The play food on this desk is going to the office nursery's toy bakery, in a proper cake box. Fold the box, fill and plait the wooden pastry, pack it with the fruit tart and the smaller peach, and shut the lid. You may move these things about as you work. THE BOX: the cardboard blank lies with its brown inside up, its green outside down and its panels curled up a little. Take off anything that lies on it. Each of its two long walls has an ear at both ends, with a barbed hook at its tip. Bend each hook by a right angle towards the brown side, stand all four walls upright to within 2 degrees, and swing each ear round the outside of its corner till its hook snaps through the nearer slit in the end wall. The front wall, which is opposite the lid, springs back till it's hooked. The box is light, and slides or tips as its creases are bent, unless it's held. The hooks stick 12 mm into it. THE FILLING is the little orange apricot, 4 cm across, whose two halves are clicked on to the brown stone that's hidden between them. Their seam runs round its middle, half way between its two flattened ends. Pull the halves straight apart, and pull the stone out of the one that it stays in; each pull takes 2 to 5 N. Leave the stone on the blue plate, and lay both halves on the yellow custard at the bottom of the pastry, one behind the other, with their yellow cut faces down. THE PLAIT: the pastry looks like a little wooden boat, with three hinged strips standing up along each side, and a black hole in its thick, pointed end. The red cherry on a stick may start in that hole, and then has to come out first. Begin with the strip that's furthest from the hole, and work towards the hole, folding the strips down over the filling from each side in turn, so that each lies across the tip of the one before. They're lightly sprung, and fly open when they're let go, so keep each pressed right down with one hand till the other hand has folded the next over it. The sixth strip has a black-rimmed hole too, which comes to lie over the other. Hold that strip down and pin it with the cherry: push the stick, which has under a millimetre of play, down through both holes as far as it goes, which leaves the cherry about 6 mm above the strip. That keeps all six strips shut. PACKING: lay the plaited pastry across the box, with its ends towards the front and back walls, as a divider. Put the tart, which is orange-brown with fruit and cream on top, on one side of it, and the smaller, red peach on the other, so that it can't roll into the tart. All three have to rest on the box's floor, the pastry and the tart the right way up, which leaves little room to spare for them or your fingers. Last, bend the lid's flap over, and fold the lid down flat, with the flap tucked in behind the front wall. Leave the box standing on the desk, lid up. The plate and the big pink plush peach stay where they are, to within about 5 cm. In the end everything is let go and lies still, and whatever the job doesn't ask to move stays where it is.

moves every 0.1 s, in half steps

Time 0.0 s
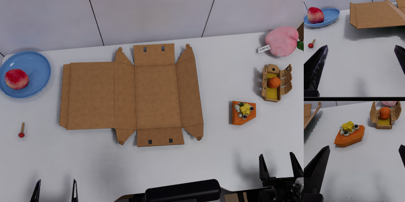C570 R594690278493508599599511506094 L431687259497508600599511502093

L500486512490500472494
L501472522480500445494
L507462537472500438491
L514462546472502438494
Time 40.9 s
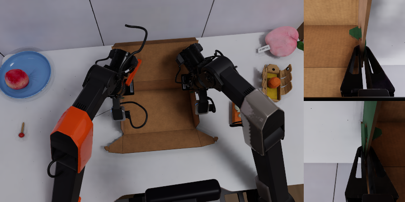C570 R535699340498594533400500492005 L471699334497595532400500491005

R499506518 L499506520
R500504516500504502496 L499504518
R500504516 L499502520504500501495
R499506518 L499504520
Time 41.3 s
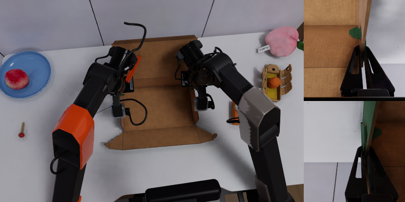C570 R535700342498594533400500493005 L471700337497594534400500491005

R500506512 L500504514
R501504506 L501502508
hold
hold
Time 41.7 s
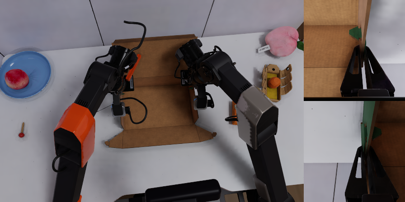C570 R535700343498595532400500494005 L471700337497594534400500492005

hold
hold
R500498502500500500516 L500498502504500501515
R500498502500500500516 L500498502504500501515
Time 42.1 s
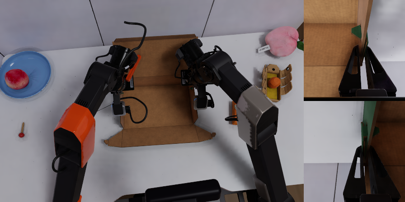C570 R535700343498595532400500494013 L471700339496593536400499491013

R500500502500500500512 L503500496498500498512
L503500494
hold
L500504498
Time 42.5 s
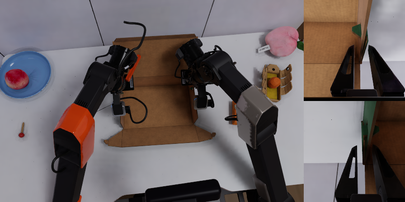C570 R536700343498595532400500494019 L471700338496593536400500491020

hold
R498462502512500502500 L500464500512500502500
R500426502524500501500 L500426502524500503500
R496418501527500508500 L502418500529502498500
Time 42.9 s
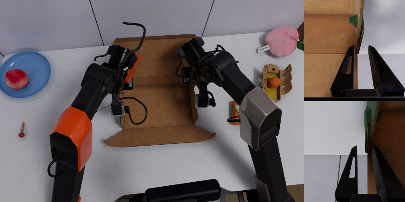C570 R536694345499592540400500495019 L471693339495590544400499490020

R492428497524498514500 L506434501525502493500
R504458472517538525500 L496470473517460476500
R515478450511578540500 L491490450514422460500
R516486432508588546500 L491498432513414451500
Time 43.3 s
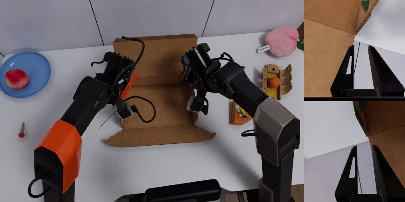C570 R538689340498587550408479532019 L470687334495584554413523456020

R516484432511588548500 L491496432515414450500
R513486433513584552505 L491500432517416448500
R515492434515582555505 L493504434518418446500
R517494434514580557505 L493506434520420444506
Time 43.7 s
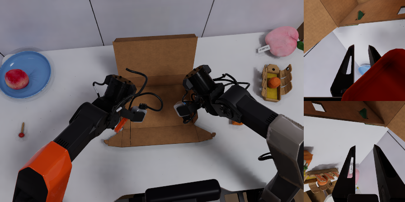C570 R541689329501582557460448575024 L468687322491579560470556423021

R515496434516580559500 L491508436521420440506
R515498435518578561500 L493510434523424439505
R513502435517576565500 L491510436523424437500
R515506435517572567500 L493514434523426435500
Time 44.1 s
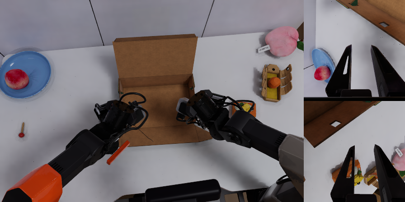C570 R544690319503576565534438570025 L467689311489573567544564437027

R515508435519570569500 L493516436526428433500
R515510437520568574505 L495518437526432431500
R515512437518564575505 L493520438524436429500
R515516437517560577505 L493520438524438427505
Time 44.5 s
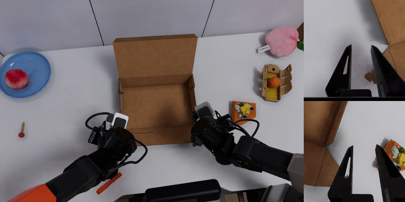C570 R548693308502567574590466529030 L465692300488566575593534485028

R515518437517558579500 L493522438527438425505
R515520437515554581500 L495526439525442423500
R515522439515552583500 L495528439525446421500
R515524439514548587500 L492528440526448419500
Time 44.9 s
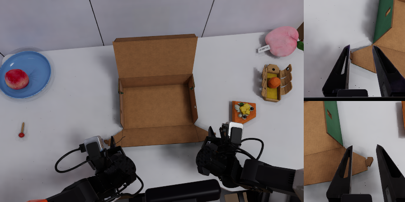C570 R551697298498557582595526484031 L464696289489557582592474530031

R513528439512544587500 L492530440526452417500
R511524449509532568500 L495526451519466434500
R506520460505520549500 L497524461513476453500
R501512478503508525500 L499512480505488477500
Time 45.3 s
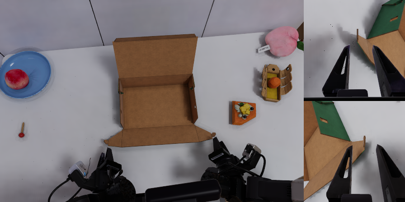C570 R553701290494551586568566466031 L463700281492550586561434544031

R497506490 L501506492
R498500498
R498500498
hold
R493508505500502500500 L494510515498504502500
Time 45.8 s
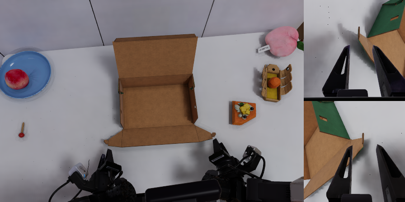C570 R553701289493550586567567467031 L463701281493550586561434544031

R492514513498506500500 L490518529496506501500
R494516513496508499500 L484518530
R497516518 L486516526
R497514522 L493516523
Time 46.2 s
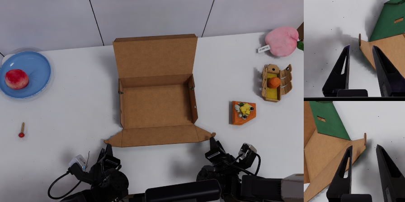C570 R551704292494551586566567464031 L462704286495551586562434543031

R503514521 L493514519
R506510513 L494510511
R505508511 L495508509
R502508512 L496508512
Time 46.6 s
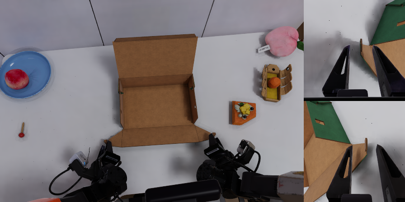C570 R551705294495551586565567464031 L462705288494551586562434543031

R502510514 L496510514
R504512515 L496510514
R504510513 L496510512
R505508507500500498469 L497506506500500502469
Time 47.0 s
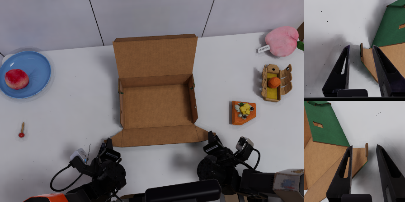C570 R551706297495551586566567464025 L461707291494551586562434544025

R504504503500500500469 L498504502498500502469
R504502501500500500482 L498500500500500500482
hold
hold
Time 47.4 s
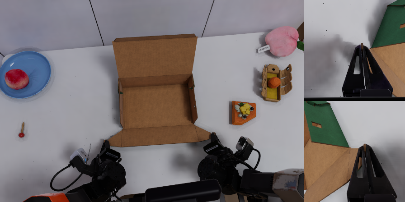C570 R551707297495551586566566464002 L461707291494552585562435544003

hold
hold
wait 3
R497496504502486474499 L501496504496516526498
R495490507501472450499 L505490509495530550498
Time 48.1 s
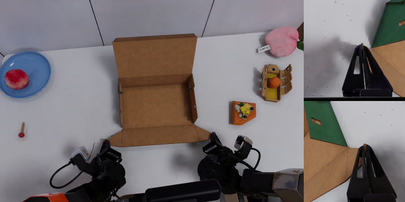C570 R551707297495551586576557470003 L462706291495551586572443539003

R493486509502466442499 L505490509496536558498
R491484509504466442499 L507492507496536560498
R489486507504466444499 L507494505494534560498
R487488506502466442499 L507494505494534560498
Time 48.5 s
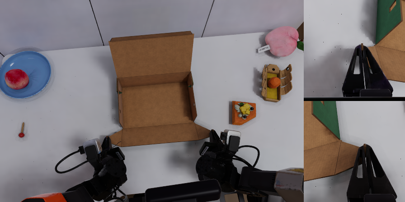C570 R550704298495551586598519494003 L463703293495551586596480518003

R485488506502466444499 L510496503494536560498
R483488508502466444499 L512494504494536560498
R483490506502464444499 L512496502494536560498
R483490506504466444499 L512496502496536560498
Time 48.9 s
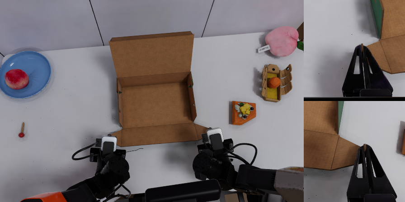C570 R547702300495551586595476519003 L465702294494551586597523493003

R483492504504466442499 L514496502496538560498
R481494503502464442499 L516496504496538560498
R482496501502464442499 L518496503494536558498
R482496499502464442499 L518496503494536558498
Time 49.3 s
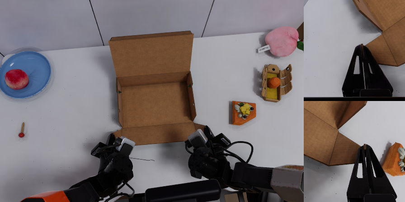C570 R544700301495551586570440540003 L467701295494552585573561469003

R484498498502464440499 L518498503496538558498
R484500498503464438498 L514500500496538558498
R494504497501482468498 L506504497496516528498
R505506497500502498498 L497506495498498500498
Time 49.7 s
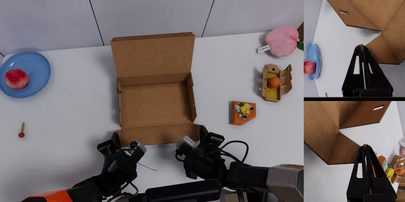C570 R541700301494552585544424549003 L470700295496551586549576457003

R508504497499506504498 L495506495499496496498
R506502497 L495506495
R504502499 L494506497
R504502499 L494508497
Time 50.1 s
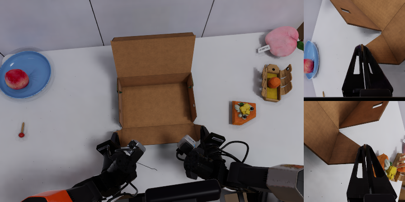C570 R542700301495551586546425548003 L470700295496551586551575458003

R504502499 L497508495
R504502499 L497506495
R504502499 L497506495
L497506495
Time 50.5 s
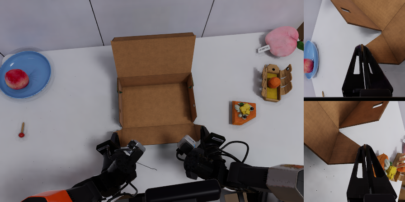C570 R542700300495552585546425548003 L470700295496551586551575458003

L496506497
L496504497
L496504497
L496504497
L496504497
L496504497
L496504497
L496504497
L496504497
R502500500500500500514 L496504497497500504514
R502500500500500500512 L498504498497500504512
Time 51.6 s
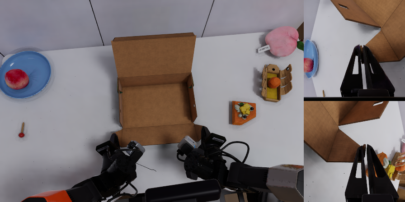C570 R543701300497552585543424548009 L468702294494553585549576456010

R496498499499500504509 L502498502500500500508
R488494502501500508500 L509488507505500493500
R490496501501500506500 L507490507505498495500
R492496501 L505494505
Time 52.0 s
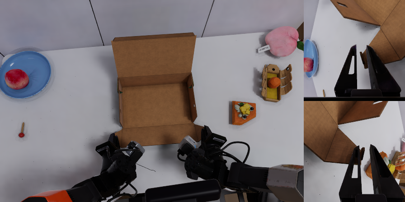C570 R543701300496552585544424548014 L469702294494552585549576457014

R492478471 L510478473
R492460442 L514458443
R486456439 L518452444
R485464451500492500500 L520458460503506496500
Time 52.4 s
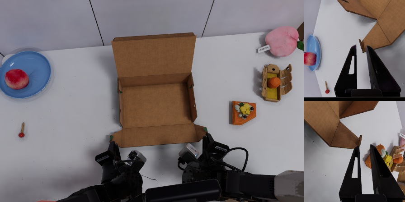C570 R543695292497552585545424547014 L470696286493552585549576457014

R490466497476516513508 L534494473503526508505
R495462534450538523508 L554520477505548521505
R497458562445556531513 L556540478506556527509
R503470567445560529509 L554546475508556529506
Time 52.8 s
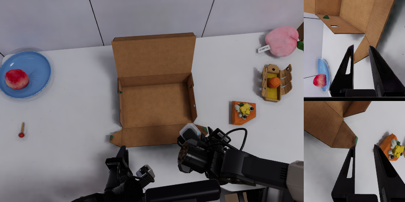C570 R542688296504577564568451554026 L480698282513549586522583450022

R503490565447562529512 L541540480505544523506
R503502565449564529508 L531532484504534517500
R503516565451564530513 L515516492503518508500
R503526565453566530509 L503508496
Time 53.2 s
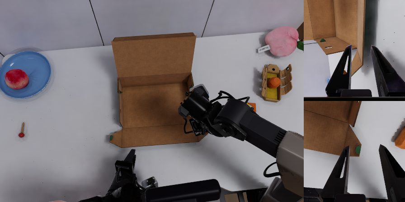C570 R541687305503595530594487531041 L485703280524548584504586449026

R505530553463554521509
R506530543472540514505
R505522525483520508500
R506514513494508501500
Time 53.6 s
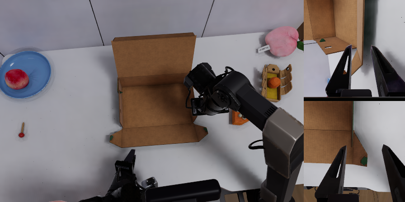C570 R541691312498599514600501510048 L485703280524549584504586449026

R504506503
hold
hold
L503510519502498500500
L507518533504498501500
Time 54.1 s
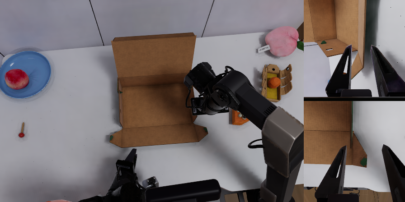C570 R541692312498599514600500509048 L486704282526547584504587450026

L503524537506496503500
L500522530
L501518524
L501514520
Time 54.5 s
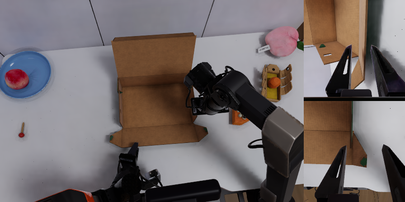C570 R541692312498599514600500509048 L487707287525546585503588452026

L501510518
L502510516
L502508516
L502508516
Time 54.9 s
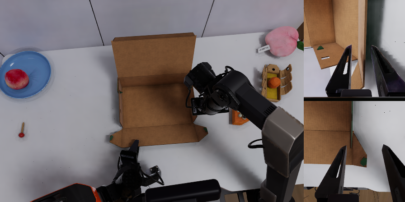C570 R541692312498599514600500509048 L488709289524546585503588452026

L502508516
L503504510500500498473
L501502506500500500473
L499500504500498500486
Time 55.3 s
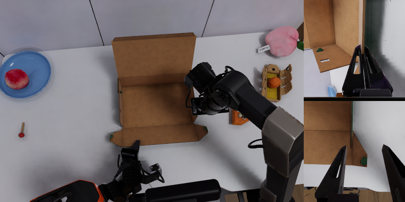C570 R541692312498599514600500509048 L488709291525546585503588452003

hold
hold
hold
hold
hold
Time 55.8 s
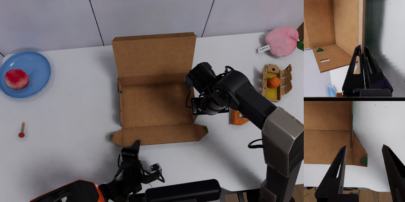C570 R541692312498599514600500509048 L488709291525546585503588452003

hold
hold
L499492504478500499498
L501484510458500496498
L500476514446500494498
